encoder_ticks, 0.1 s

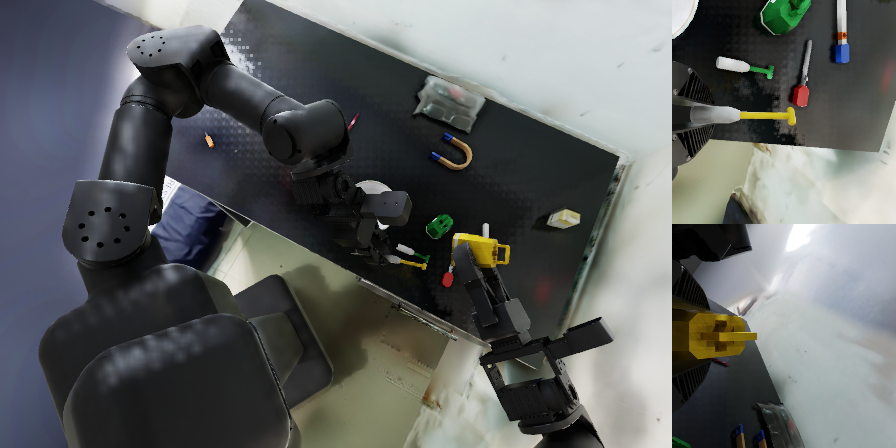R joints -41 -39 19 -104 -109 62 5, 461 -19 235, 20 97 -14, 66 -24 -72, 40. L joints -73 62 -67 -131 121 55 32, 357 50 94, 26 -58 -77, -74 -63 23, 14. Camera 228 19 808, 11 19 -98, 87 -49 0
1585,1599,2270,860,813,2756,2104,40,1221,2752,1285,563,3429,2670,2415,14

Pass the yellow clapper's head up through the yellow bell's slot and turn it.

1584,1598,2269,860,811,2755,2102,0,1283,2828,1336,549,3294,2612,2192,0
